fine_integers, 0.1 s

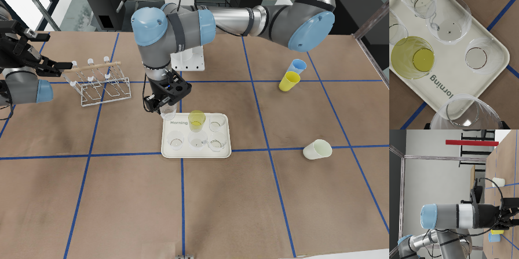R 440 -305 391, 1 100 0, 0 0 -100, 82. L 465 -58 168, 4 1 -100, 66 -75 2, 79. Camera 807 4 704, -41 7 -91, 6 100 5
43993,-30467,39063,-15680,50,-122,8155,46474,-5849,16803,29341,11152,722,7901

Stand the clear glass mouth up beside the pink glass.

43991,-30476,39055,-15679,66,-107,8125,46631,-4939,15007,29464,11338,757,3847
